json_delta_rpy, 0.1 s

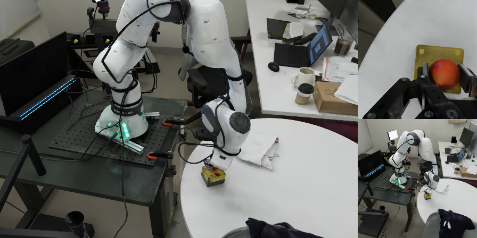R 82 375 79, -27 -20 -94, -59 81 0, 40. Camera 874 427 984, -74 -19 -64, -23 97 -1

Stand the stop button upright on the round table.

{"arm": {"position": {"x": 0.4, "y": 0.0, "z": 0.7}, "grip": 0.01}}
